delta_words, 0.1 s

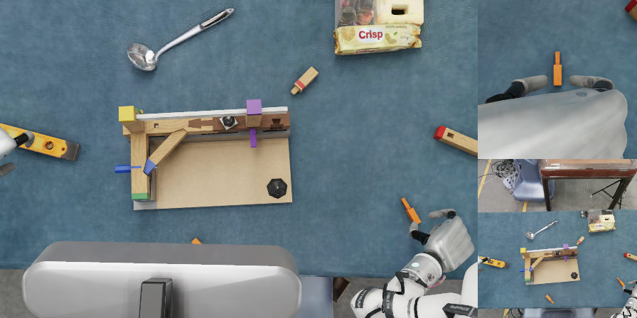R 393 1085 34, -23 87 45, 89 0 45, 31, tips 4 98 118, -9 125 147, -17 78 93, -35 75 87, -51 83 81. L -408 922 150, 28 96 -1, 65 -18 74, 41, tips 0 87 125, 19 123 151, 18 81 75, 34 84 74, 51 87 68. Camera 1136, 0 99 15, 100 0 0

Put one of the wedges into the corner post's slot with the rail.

R down 2 near 1 tipaway 0 open 6t500500499i500499500m500500500r500500500l500500500 L right 0 open 2t500500500i500499500m500500500r500500500l500500500
